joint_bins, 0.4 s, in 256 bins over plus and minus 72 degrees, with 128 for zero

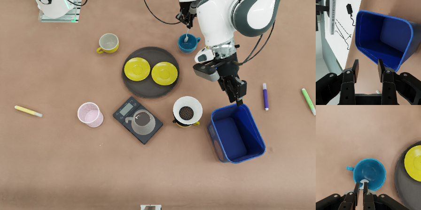R joints 66 31 11 -100 -23 140 49, 198 161 153, 21 17 -96, 66 -75 1, 11. L joints -29 8 -2 -123 68 134 -22, 599 297 264, 65 37 -67, -58 -33 -75, 38. Camera 880 28 1038, -32 -1 -95, -1 100 0

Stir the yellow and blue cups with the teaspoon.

124 124 128 121 129 132 124 0 128 128 128 128 128 128 128 108
